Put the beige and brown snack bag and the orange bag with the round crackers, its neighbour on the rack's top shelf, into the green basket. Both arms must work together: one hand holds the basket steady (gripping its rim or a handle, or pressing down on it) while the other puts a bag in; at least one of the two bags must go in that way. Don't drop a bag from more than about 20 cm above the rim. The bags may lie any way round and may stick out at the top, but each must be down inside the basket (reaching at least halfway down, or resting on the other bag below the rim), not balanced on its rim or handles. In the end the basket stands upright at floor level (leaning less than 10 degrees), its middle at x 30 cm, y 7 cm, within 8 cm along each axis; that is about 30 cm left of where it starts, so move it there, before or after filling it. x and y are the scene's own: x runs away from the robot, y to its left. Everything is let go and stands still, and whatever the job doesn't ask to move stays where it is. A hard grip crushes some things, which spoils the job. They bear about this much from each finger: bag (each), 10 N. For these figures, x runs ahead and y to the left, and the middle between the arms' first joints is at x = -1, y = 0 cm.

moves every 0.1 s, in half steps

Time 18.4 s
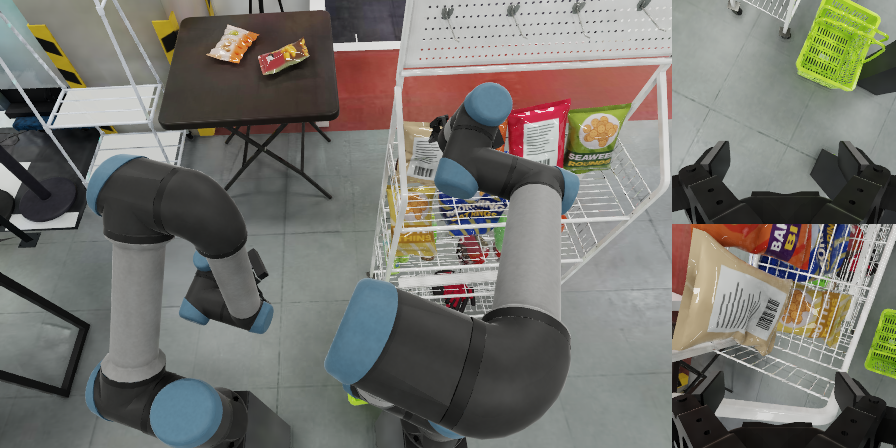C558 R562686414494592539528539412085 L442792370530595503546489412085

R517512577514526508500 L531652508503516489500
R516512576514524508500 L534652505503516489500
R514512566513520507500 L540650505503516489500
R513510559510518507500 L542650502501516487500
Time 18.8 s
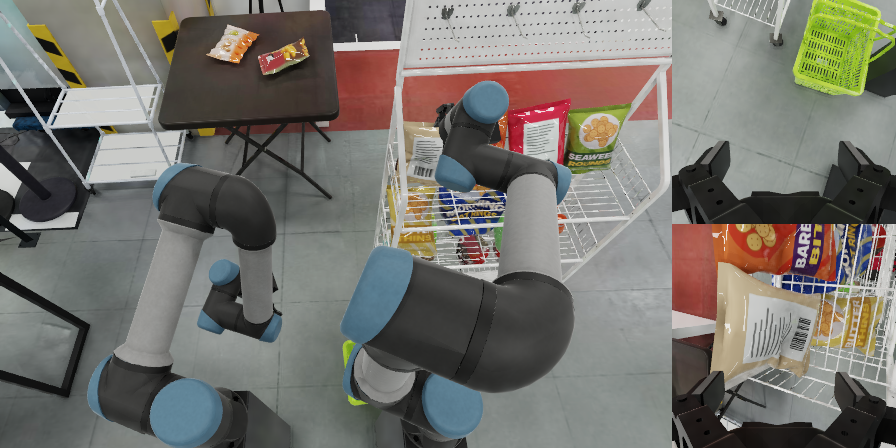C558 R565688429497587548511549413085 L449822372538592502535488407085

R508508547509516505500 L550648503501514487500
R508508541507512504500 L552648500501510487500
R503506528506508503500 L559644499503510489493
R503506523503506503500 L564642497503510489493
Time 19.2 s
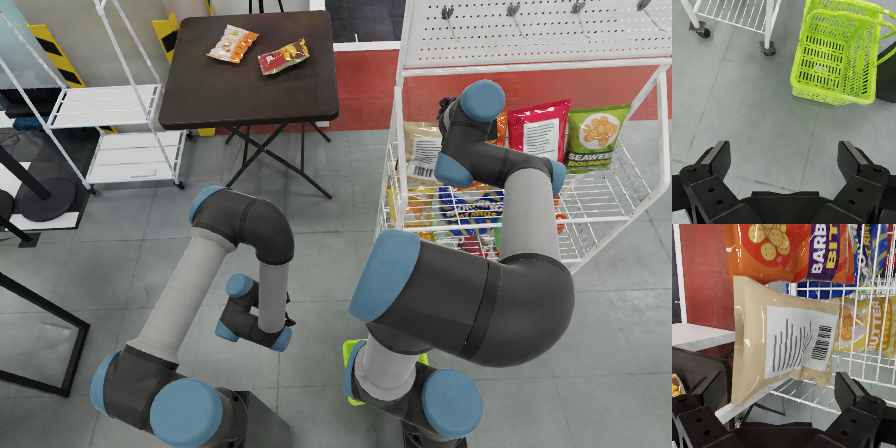C558 R567689436498585553504553415085 L459848374546589501527487405081

R500504511 L571638496501510487491
R499504504 L575636494501508487500
R499504499 L582632493501508487493
R499504499 L586628491501510487500
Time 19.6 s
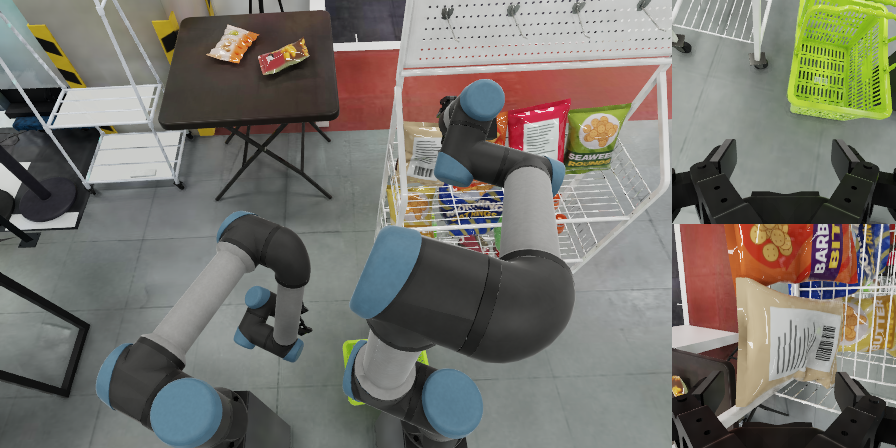C558 R567689437499585553502553415085 L471869374552586500522487403075

R499504499 L590626490501510487493
R499504499 L590626490501510487500
R499504499 L592626488501508487493
L589626488501508487500
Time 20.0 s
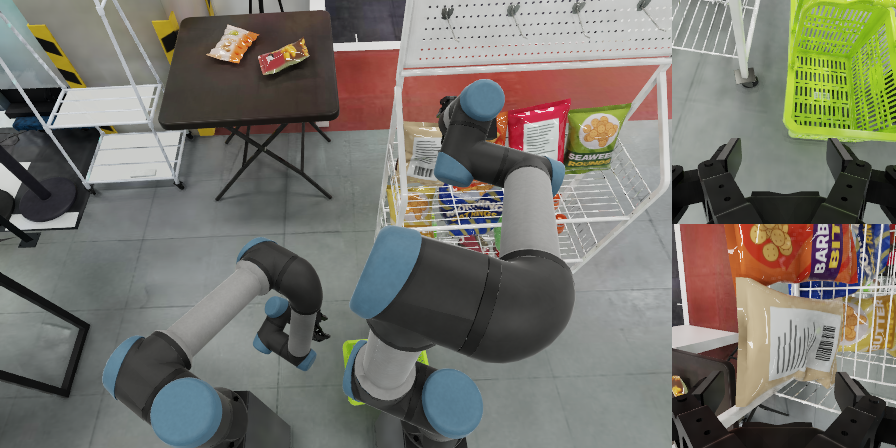C558 R567689437498585553502553415085 L490894374560580498514488402066

L582618487501508490494
L575608488501508490500
L554580490500506494500
L537558491500504494500
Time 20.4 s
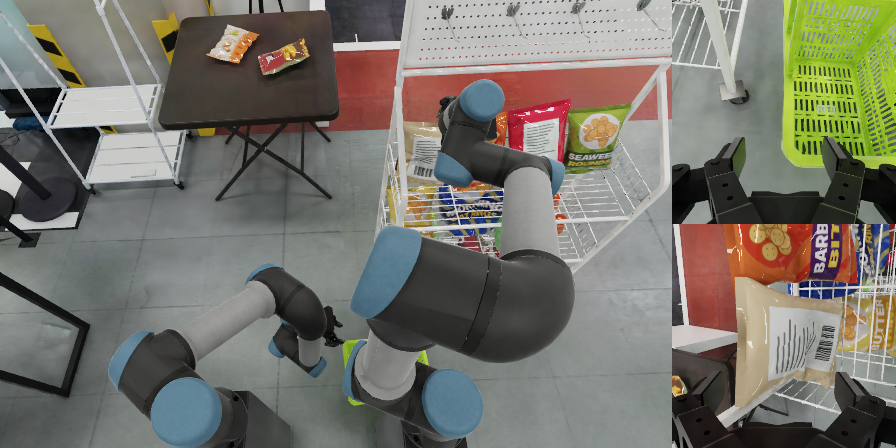C558 R567689437498585553502553415085 L502910373564577497509489401061

L514528491
L504514493
L497504492
L497504494
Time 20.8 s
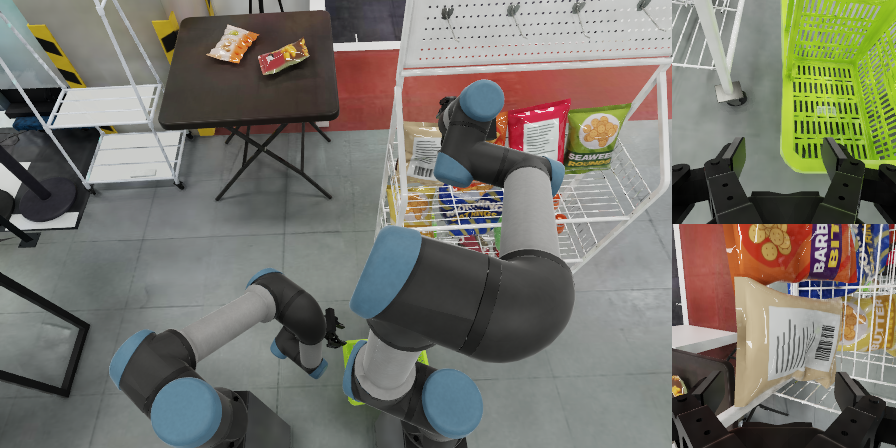C558 R567689437498585553502553415085 L504914372565576497508489401061

L498502496
hold
hold
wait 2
R499510513499500499500 L513514498
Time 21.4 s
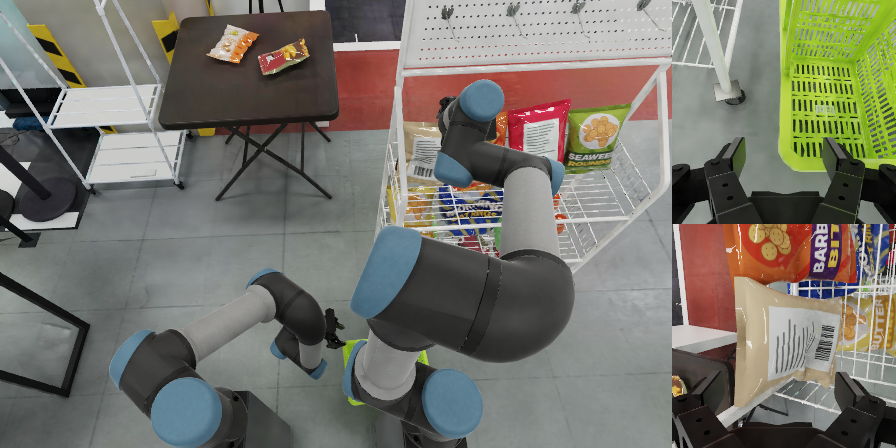C558 R567689437498585553502553415085 L504914372565576496508488401061

R499518527496500499500 L524528498
R498536554493502499500 L542548493499500501491
R497544572490502499500 L551558493499500501491
R496556582489502500500 L558564492499500501487
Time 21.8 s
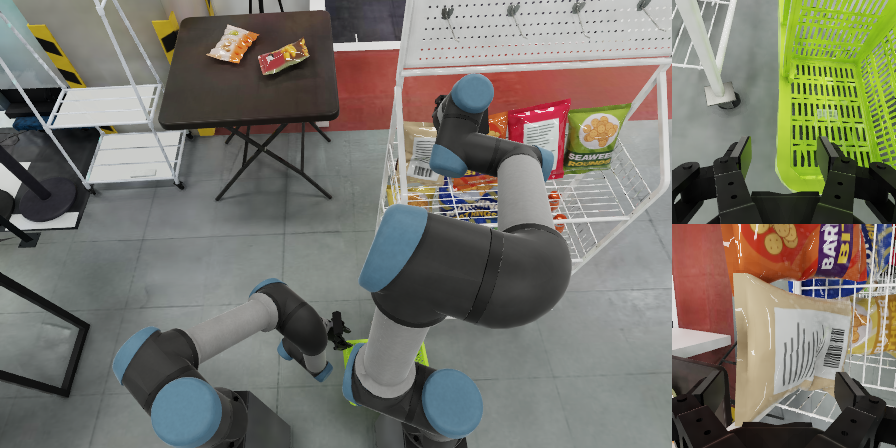C558 R566697446499588548502548412085 L512922371565576496508488401052

R496556582489500500500 L556566493500500500495
R498550559486500500500 L547556492500500500493
R498542540482500499500 L538546492
R502534516476500499495 L521524495500500500460
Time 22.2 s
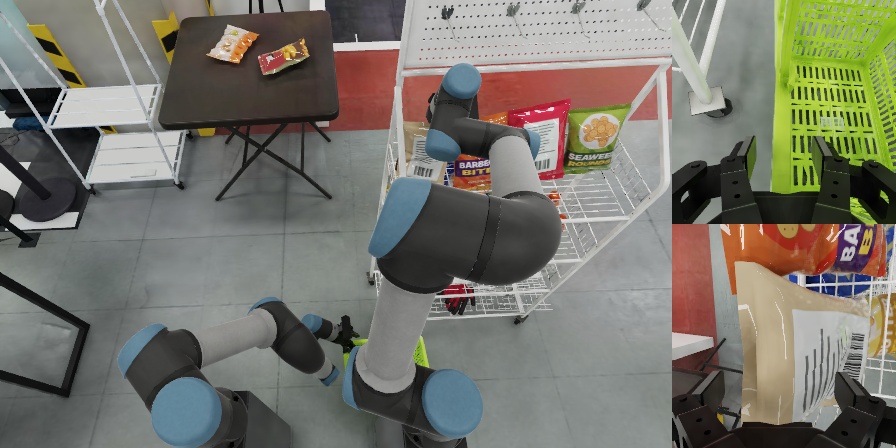C558 R566705455499591540502541409085 L519931370565576496508488401045

R500532508476500499495 L510512498500500500460
R501526499474500498495 L499502501500500500460
R500524494476500499500 L499502501500500500473
R503516486476500499500 L497500500500500500485
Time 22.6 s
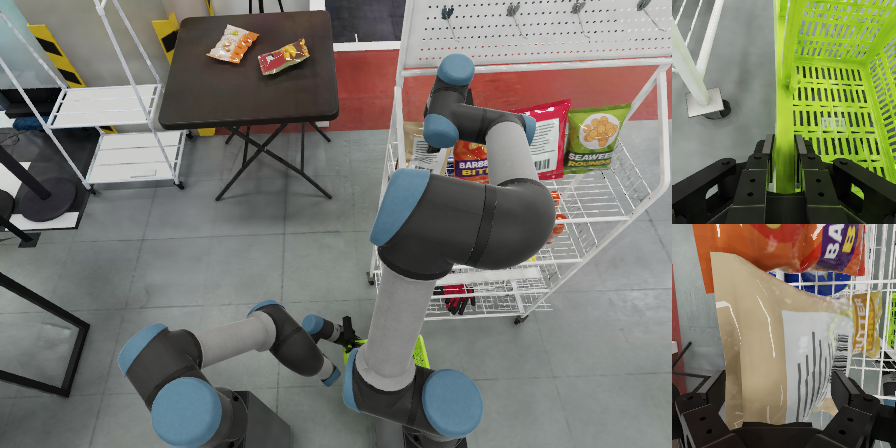C558 R565712454500597523502523403080 L521932370565576496508488401015

R502510480479500499500 L499500499500500500485
R501500473479500499495 L499500499499500501485
R499498472479500499495
R499496466479500499500
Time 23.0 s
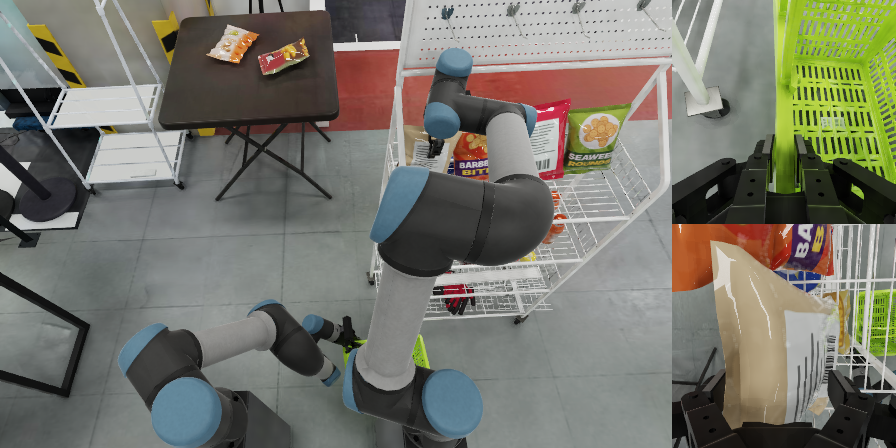C558 R565713449500600509502509400075 L521932370564576495508487401015

R499496466479502499500
R499494463479502499495
R501492465479504499495
R499492463479502499500
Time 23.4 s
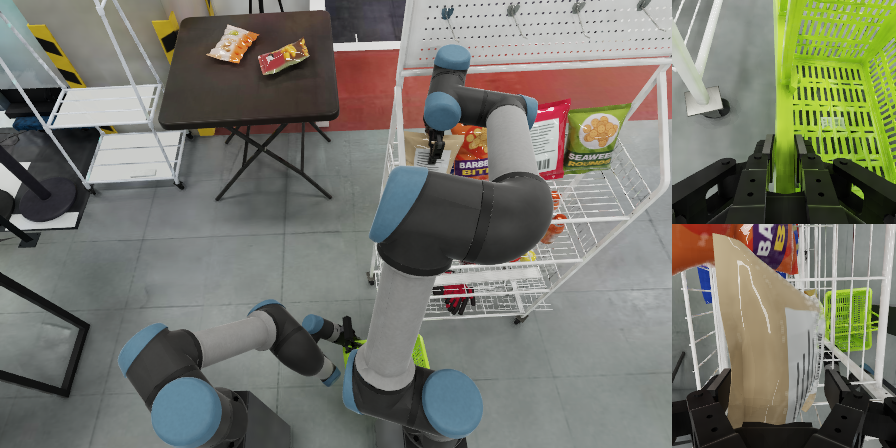C558 R565713442500600495500495400070 L521932370564576495508487401015

R501494465480504500500
R501494467482502499500
R501496470483504500500
R501496484490502499500
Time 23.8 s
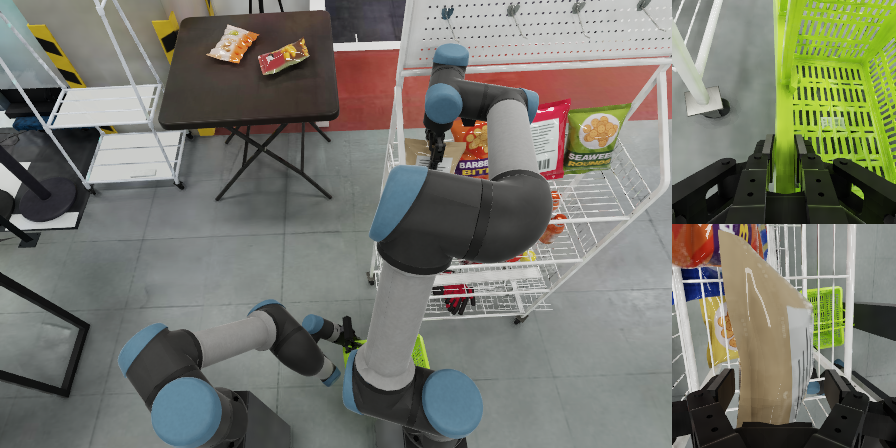C558 R565713435500599483498483401070 L521932370564576495508487401015

R501496496
R504496504
R503496503
R503496503
R503496503
R501498501
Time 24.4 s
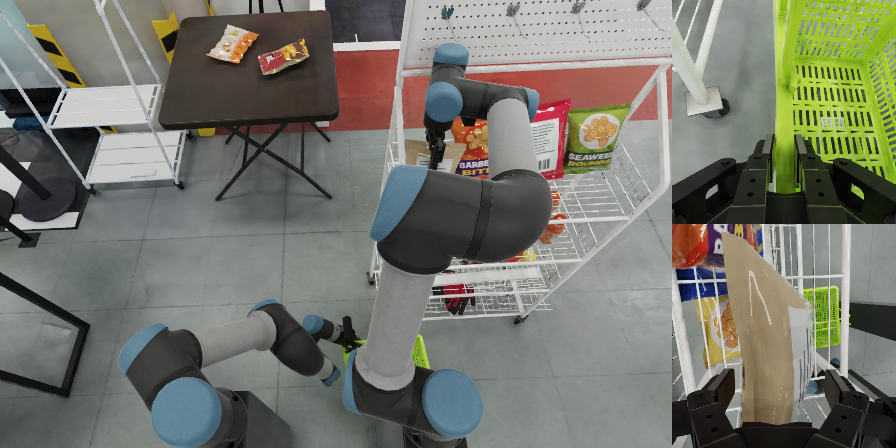C558 R565712435500598482498482402070 L521932370564576495508487401015

hold
hold
hold
R501504499500500500483
R501508496500500500483
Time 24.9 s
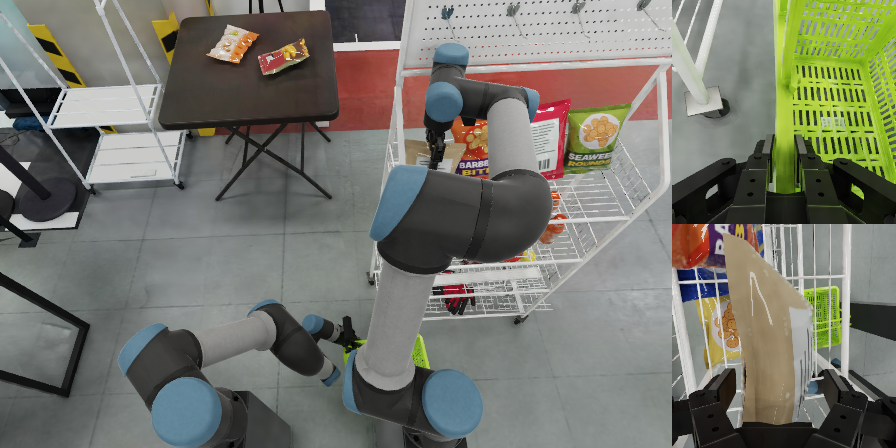C558 R565712435500598483498483402061 L521932370564576495508487401015

R500512494500500500484
R500514494
R500512494
R500510494
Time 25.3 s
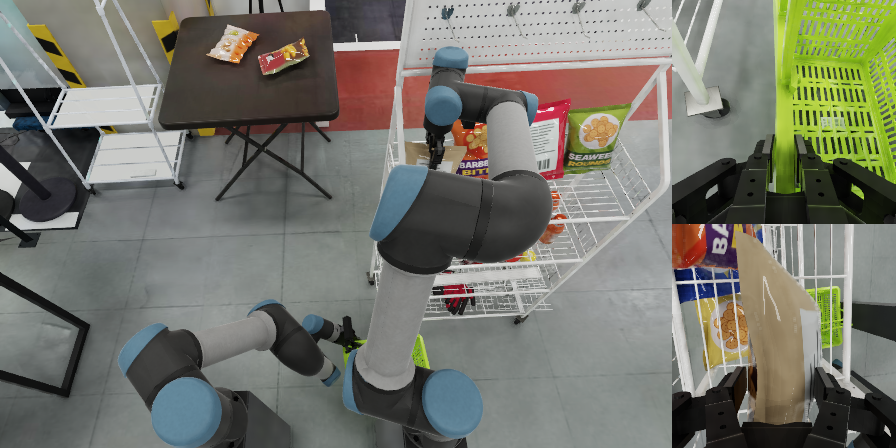C558 R565714435500599483498483401052 L521932370564576495508487401015

R498510493
R498508493
R498508493
R500506494
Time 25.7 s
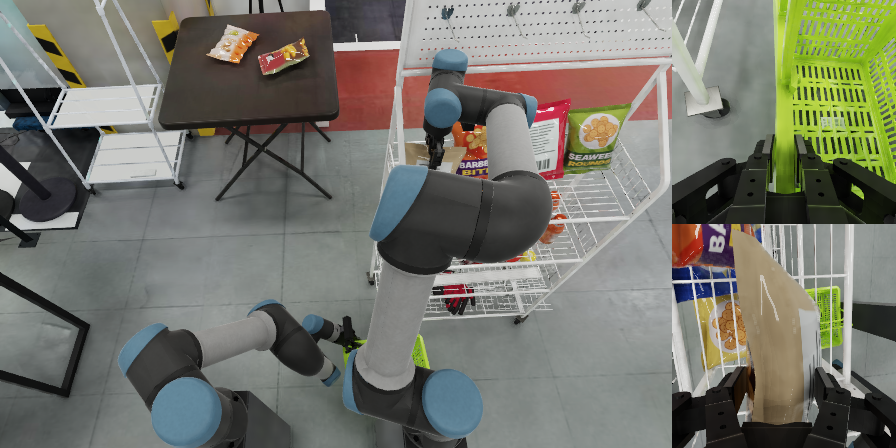C558 R565715435500599483498483401052 L521932370564576495508487401015

R500508494
R500508494
R500508494
R498508493
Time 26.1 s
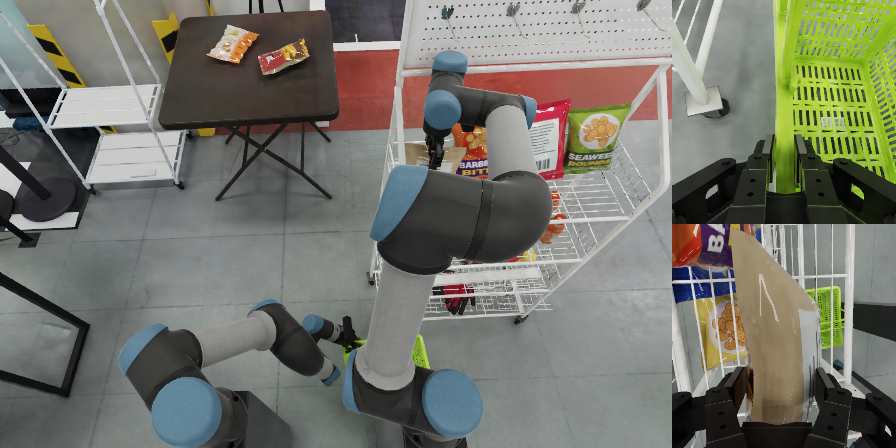C558 R565716434500599483498483401052 L521932370564576495508487401015

R500508492
R500510492
R500510492
R498512493
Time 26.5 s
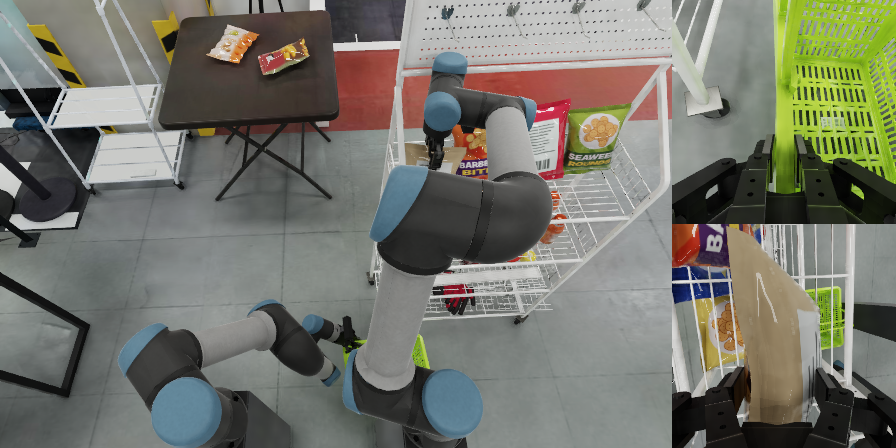C558 R565717434500599484498484401052 L521932370564576495508487401015

R500500500500500500500
hold
R499498499
R498504496
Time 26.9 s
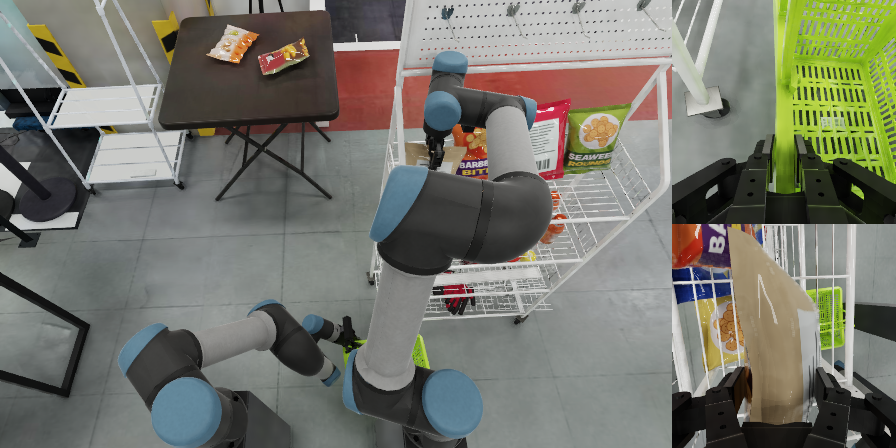C558 R565716434501599484498484401052 L521932370564576495508487401015

R504492493500500500500
R507478490503498500500
R524458478511496500500
R536446468518496501500
R544446462521496501500
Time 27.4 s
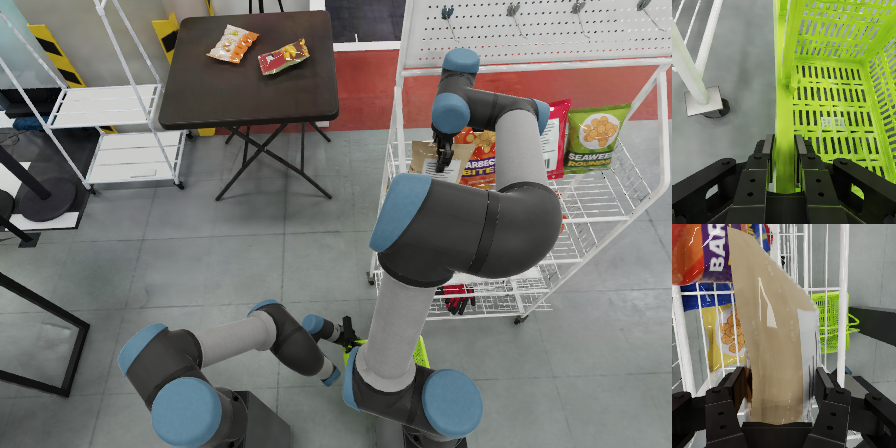C558 R570709431501600491500491400052 L521932370564576495508487401015

R542452465518496501500
R524472478511496500500
R510486490
hold
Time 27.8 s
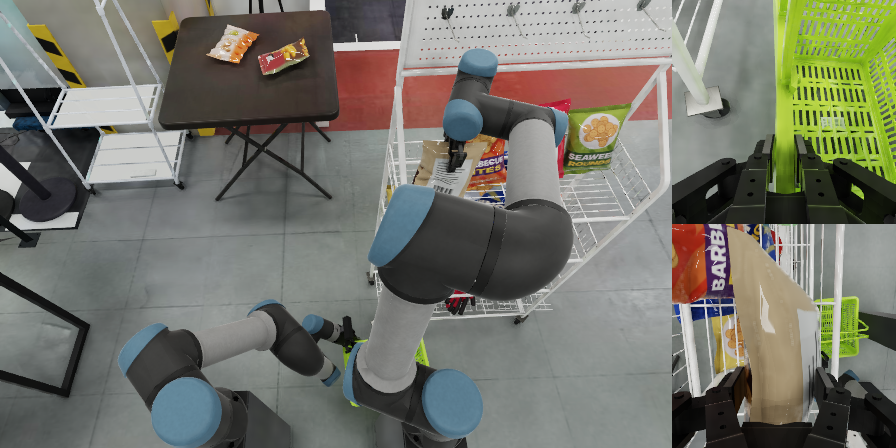C558 R574705427501600498502497400052 L521932370564576495508487401015

hold
hold
R500500483501498501500 L487500505
R501500470501494501500 L476500505
R503500439501490501500 L451500508
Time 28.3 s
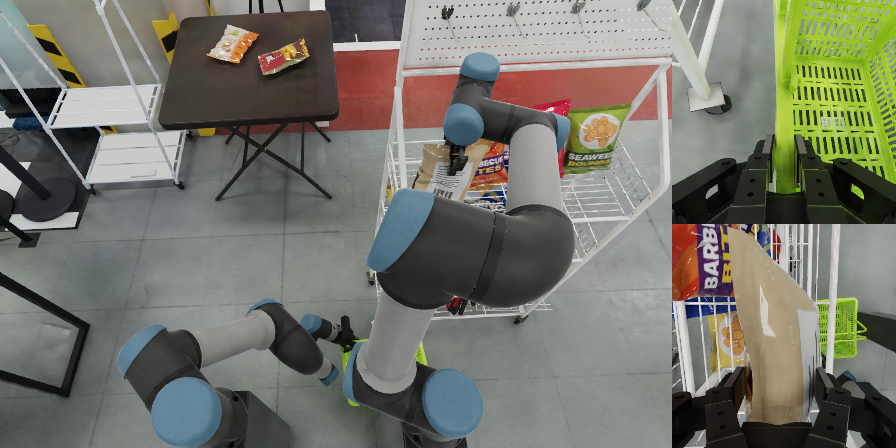C558 R574705424500600498504498400052 L518932370564576495508487401015

R503498422501486501500 L435500510
R505498385504480501500 L411500515501502499490
R506498370504476501500 L401498516
R505502350504472501500 L393498519
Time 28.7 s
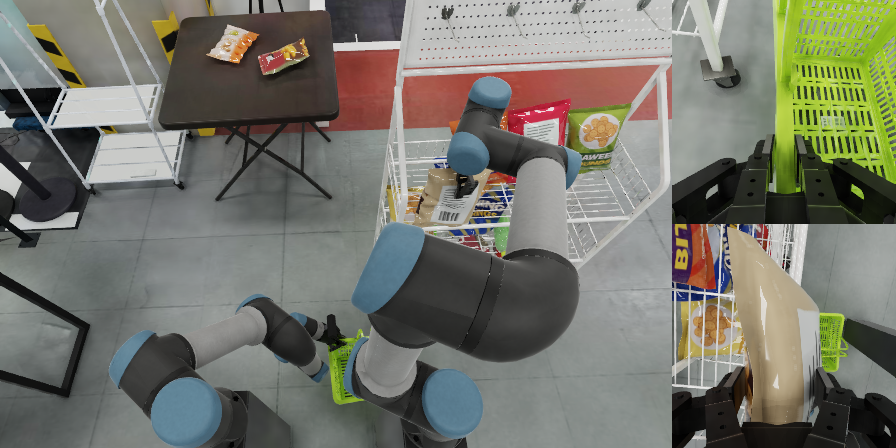C558 R575705407500600500515500401052 L505932372565576495507487401015

R504502349504472501500 L393498519500502500490
R490516346506468503500 L394498521
R477528351507468501500 L396496519
R450554367504460501500 L394496521501502499490
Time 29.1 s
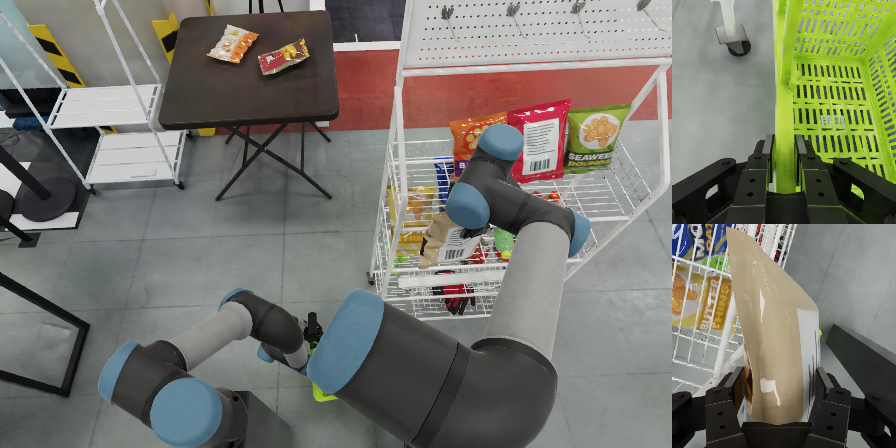C558 R572709376498600503536503407052 L483933375564576494506487401015

R432568383503454500500 L394494521
R409588413500448500500 L394494524503504500490
R401596433500448497500 L396494522
R392604457500452497500 L394496524
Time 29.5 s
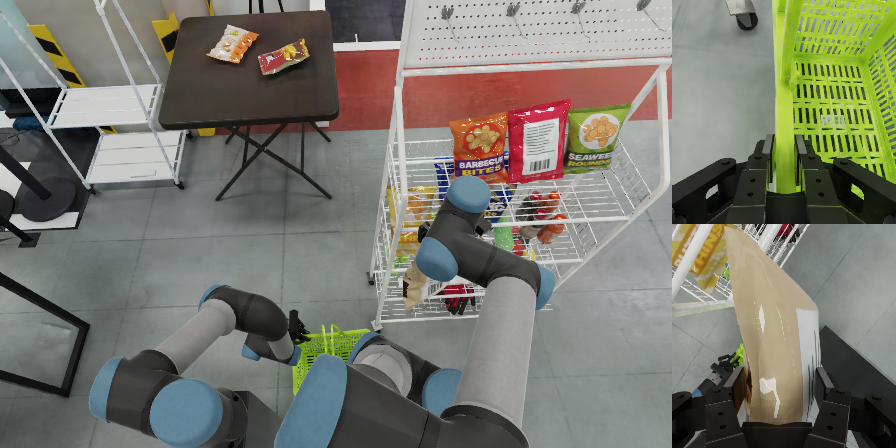C558 R557724361498600503562503422052 L463933377564577493504487401015

R389606466500454497500 L396496522501502499490
R385608473499456499500 L406496523
R385608473499456499500 L417494520
R388610473499456499500 L440494517
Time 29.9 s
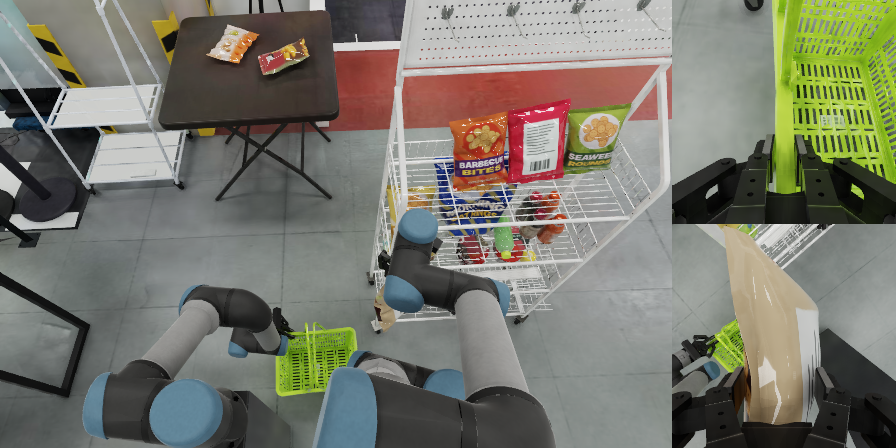C558 R536743356499600502581503442052 L447933380564576492503487401015

R388612473499456499500 L454494514
R393616473497454500500 L478496512
R396620475499454499500 L490496510
R405628478499452499500 L500496508
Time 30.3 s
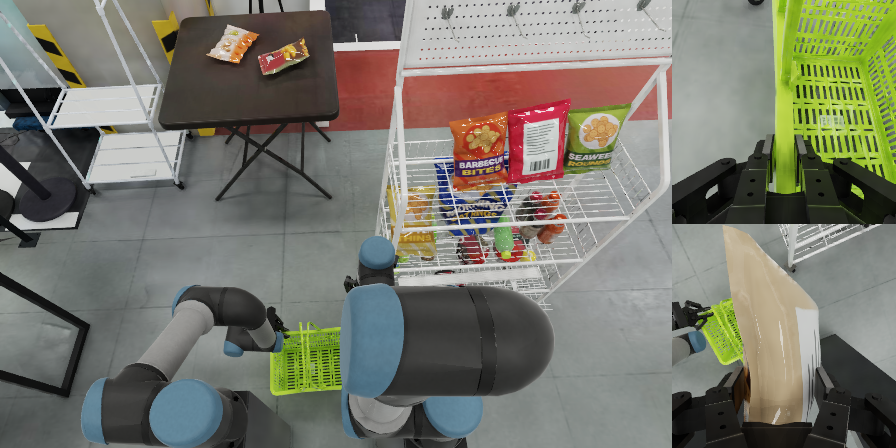C558 R517764352498600502594502467052 L443933380564576492503487401015

R410634481497452497500 L500496508
R422640483496456499500 L500496508
R429644487499462499500 L500496508
R440648493500476500500 L500496506
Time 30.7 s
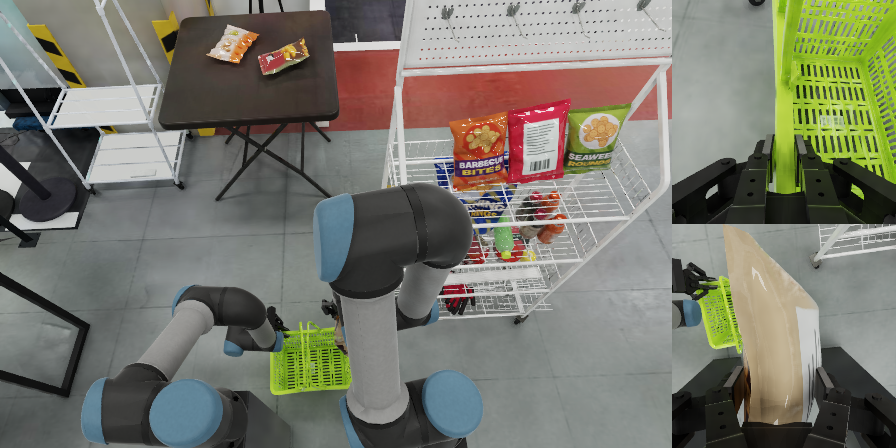C558 R505785349499600500600501490052 L443932381564576493503488401015

R446652496500486503500 L500498506
R460656501499492504500
R466658501499492504500
R478660506499492501500
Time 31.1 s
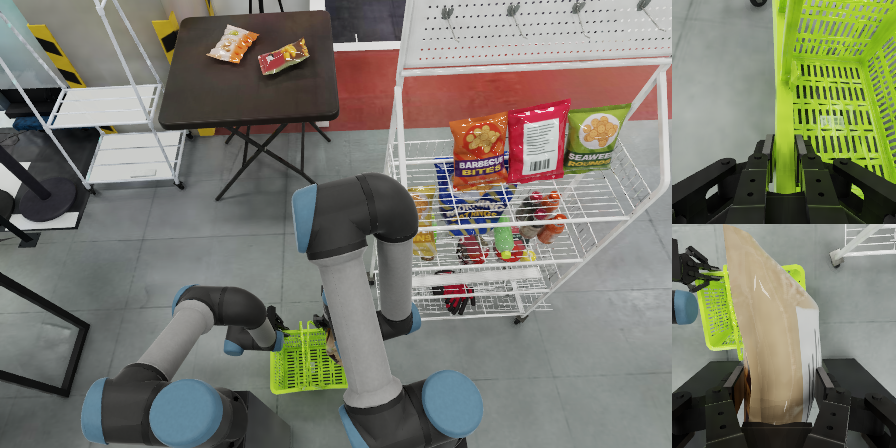C558 R497812349497600500600503498052 L443932381564576493503488401015

R482660507500492503500
R492662511500492503500
R496662510500492503500
R497662511499494501500
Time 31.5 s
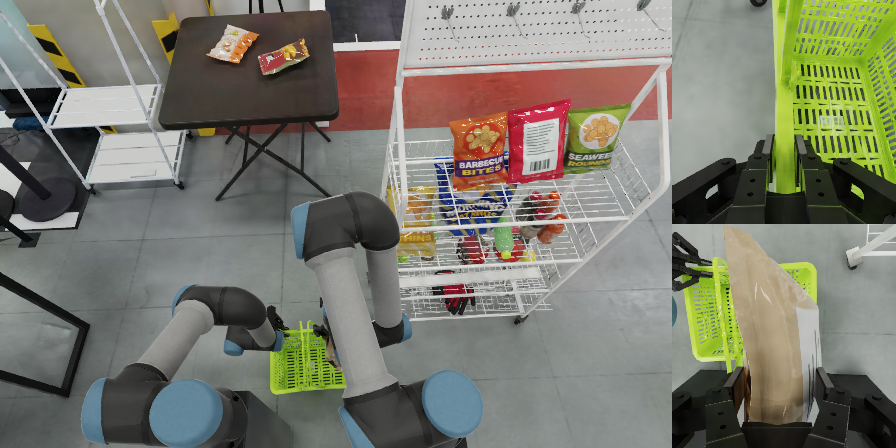C558 R494844352495600500600505504052 L443932381564576493503488401015

R497662509497494503500
R499656510499494504500
R500652508500494503500
R499630507500494503500
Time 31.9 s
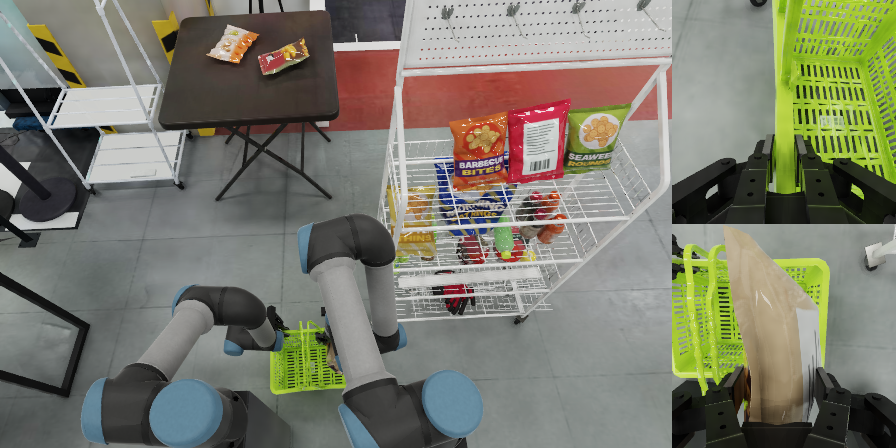C558 R494871354493600500600507507052 L443932381564576493503488401015

R499612504
R500578503
R500560500499498501500
R501530499
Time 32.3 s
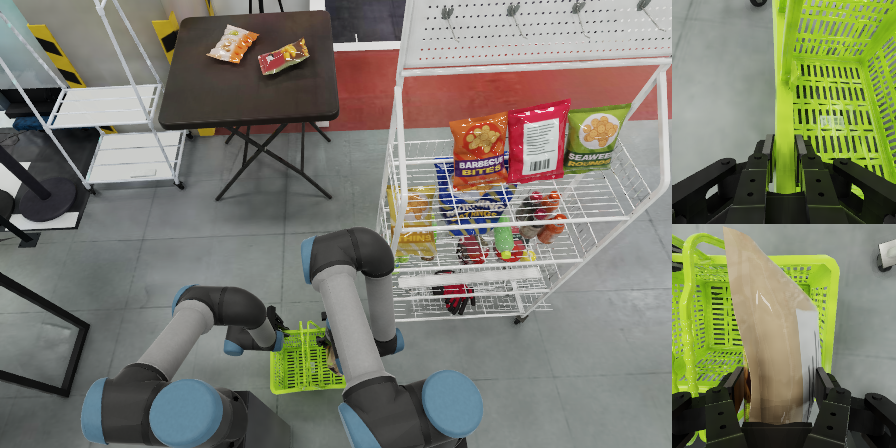C558 R493885356492600500599508509052 L443932381564576493503488401015

R501516496
R501504496
R501502496
R501502496
R501502496
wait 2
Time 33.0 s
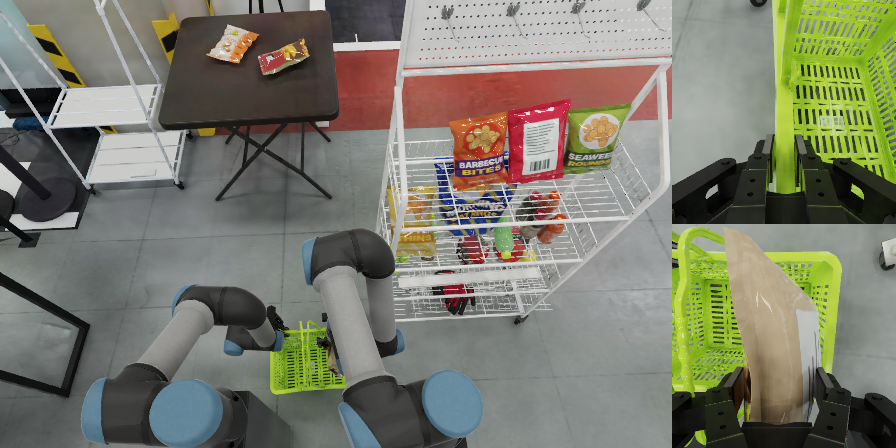C558 R494886355492600499599508509052 L443932381564576493503488401015

hold
hold
R499518501
R499536501
R496574502
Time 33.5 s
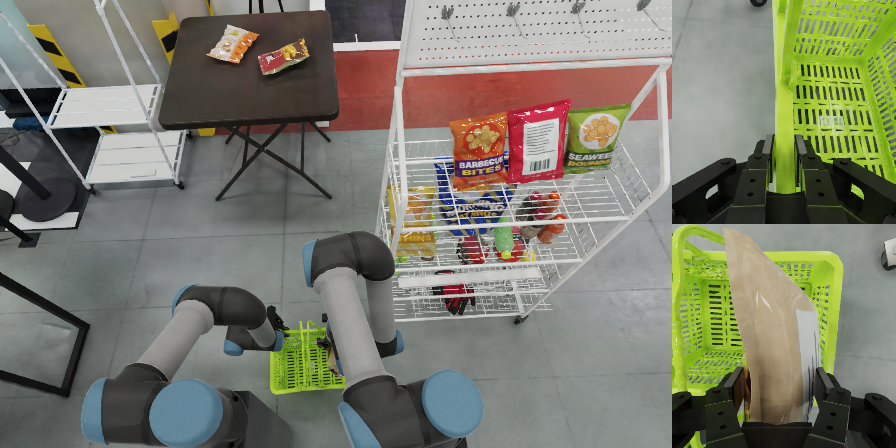C558 R494889355492600499599508509052 L443932381564576493503488401015

R496596502500498497500
R493616502
R493616502
R493618502
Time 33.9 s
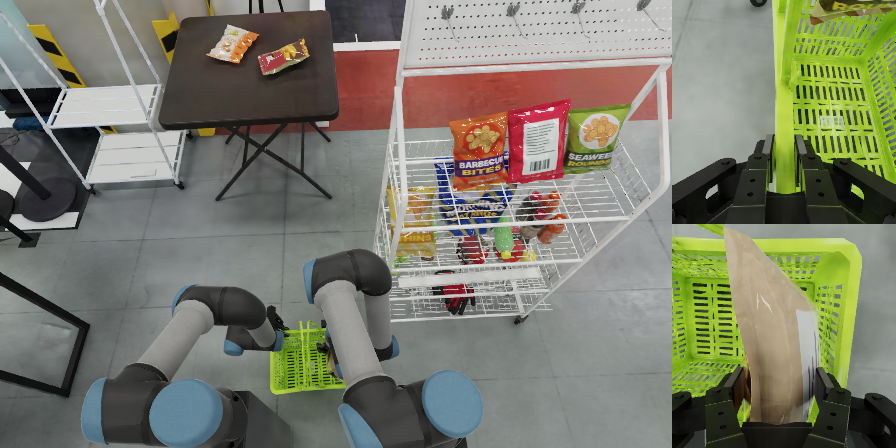C558 R493907356493600500599507510052 L443932381564576493503488401015

R494618500
R494616500
R494614500
R494590500
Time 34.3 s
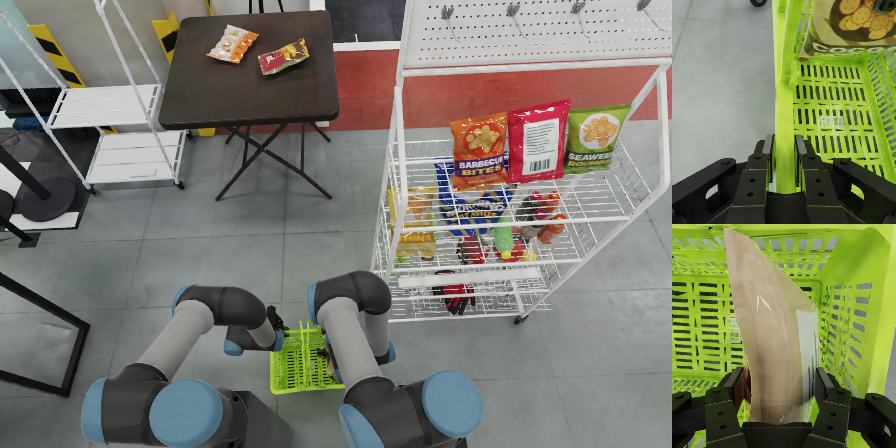C558 R491930357493600499599507510052 L443932381564576493503488401015

R496568499
R499534499499498499520
R499518499500498500520
R500504500500498500518
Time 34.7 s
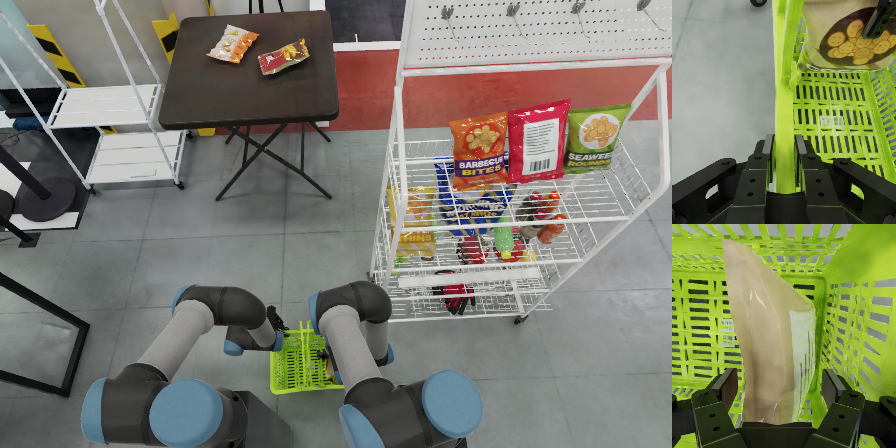C558 R491937356493600499599507511069 L443932381564576493503488401015

R499502501500500500506
hold
hold
R499498504
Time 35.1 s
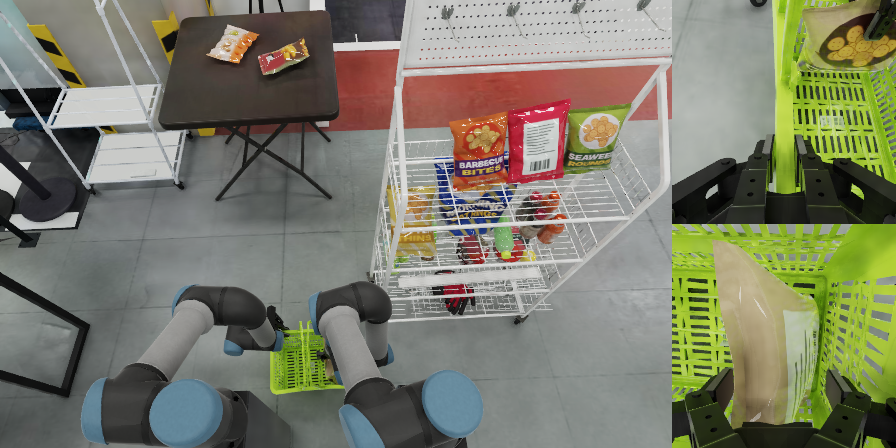C558 R491937356493600499599507511072 L443932381564576493503488401015

R499498504
R499498504
hold
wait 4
R500478500
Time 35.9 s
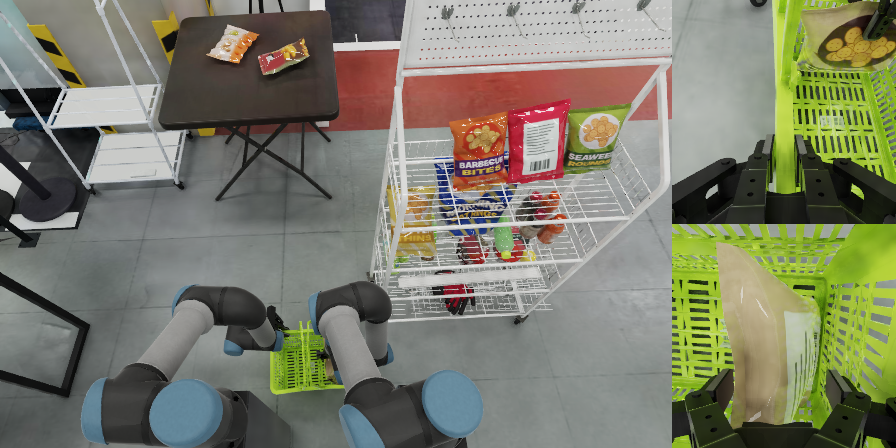C558 R491937357493600499599507511072 L443932381564576493503488401015

R503458500
R506410500
R509380503
R511344503
